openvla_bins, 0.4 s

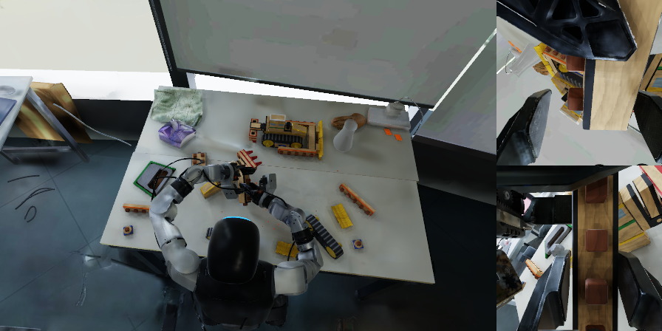R -12 70 1100, -71 -46 53, 61 -3 79, 31. L -9 20 1099, 63 -3 78, -78 7 63, 63. Camera 1107, 0 -51 -86

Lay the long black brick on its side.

130 128 129 123 138 125 0 117 123 108 128 128 128 196
